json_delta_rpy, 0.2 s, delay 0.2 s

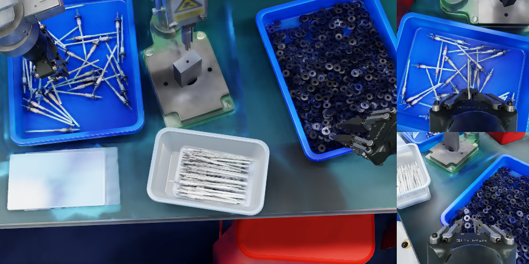R 430 -248 57, 34 51 -79, 83 -55 0, 22. L 550 223 35, 6 -19 -98, -94 -33 0, 6. Camera 125 -11 1015, 30 0 -95, -1 -100 0

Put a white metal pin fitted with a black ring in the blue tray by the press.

{"right": {"grip": 0.21}, "left": {"grip": 0.00}}
